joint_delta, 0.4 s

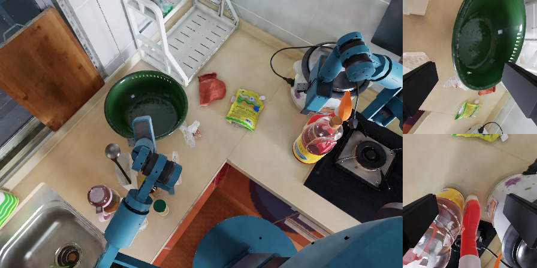R joints 145 -61 46 111 66 -123 -158, 394 -415 230, 1 -1 -100, 64 -77 1, 72. L joints -124 -99 148 -94 -3 93 -128, 592 83 217, 51 -20 -84, 76 -34 55, 71. Camera 207 139 1074, 32 -22 -92, -56 -83 0

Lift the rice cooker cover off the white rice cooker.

R491498519500428482594500 L500500500500500500500501
